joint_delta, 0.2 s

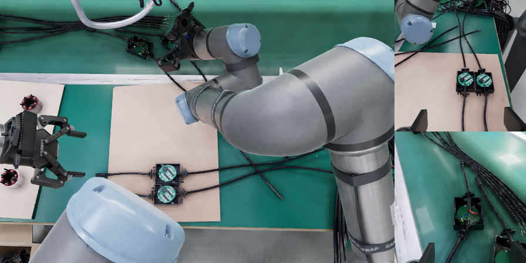R joints -61 -135 -103 11 117 -26, 662 124 47, 33 69 -64, 91 -42 1, 87. L joints -29 -79 -126 -110 64 156, 304 263 186, 6 -76 -65, -100 -9 0, 87. Camera 78 -7 973, 34 3 -94, 2 -100 -2

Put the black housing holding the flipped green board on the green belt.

done
